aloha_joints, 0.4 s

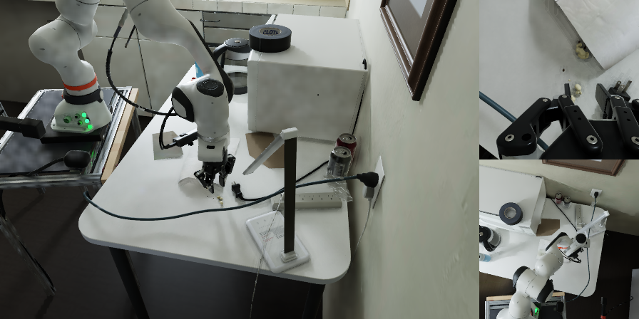R joints -22 37 -20 -107 19 143 1, 479 -412 46, 0 2 -100, 81 59 1, 39. Camera 497 -1176 795, 5 76 -64, 100 -7 0
[-0.385, 0.653, -0.342, -1.876, 0.325, 2.490, 0.013, 0.45]

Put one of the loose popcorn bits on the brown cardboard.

[-0.383, 0.735, -0.339, -1.832, 0.347, 2.532, 0.053, 0.45]
